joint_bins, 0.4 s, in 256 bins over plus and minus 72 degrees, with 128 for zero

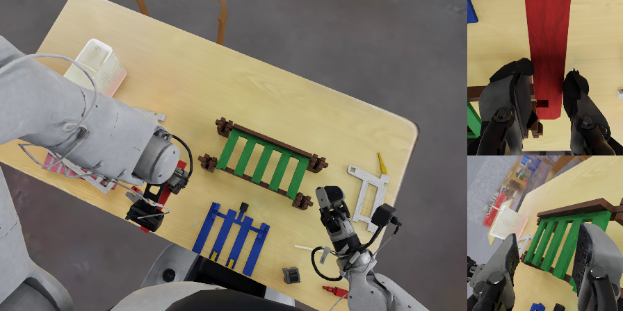R joints -40 -25 -9 -110 8 -17 -37, 378 -111 167, 74 67 -3, 38 -46 -80, 47. L joints -50 -74 80 -128 102 -14 7, 268 231 136, -1 -1 -100, 7 100 -1, 23. Camera 204 42 920, 22 9 -97, 39 -92 0

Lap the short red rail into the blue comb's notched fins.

126 116 127 121 89 174 106 42 109 140 136 135 123 149 159 0
